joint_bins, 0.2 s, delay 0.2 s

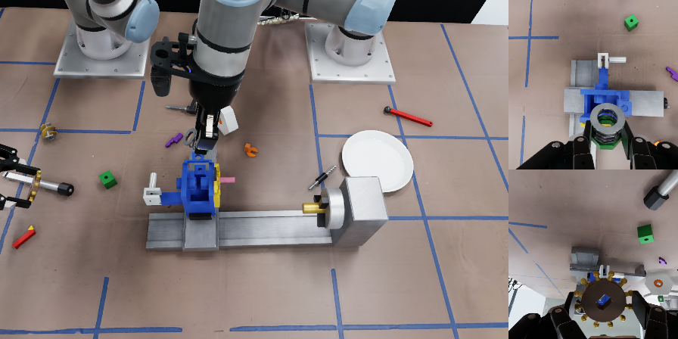R joints 57 -68 96 -79 -47 34, 562 -360 170, -2 82 -57, -99 -8 -8, 68. L joints -114 -104 -91 -63 82 63, 509 -42 256, 13 -21 -97, -99 -5 -12, 34. Camera 869 17 792, -49 6 -87, 2 100 5

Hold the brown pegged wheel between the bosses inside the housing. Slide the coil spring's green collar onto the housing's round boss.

128 128 128 128 128 128 82 121 122 134 126 140 120 0
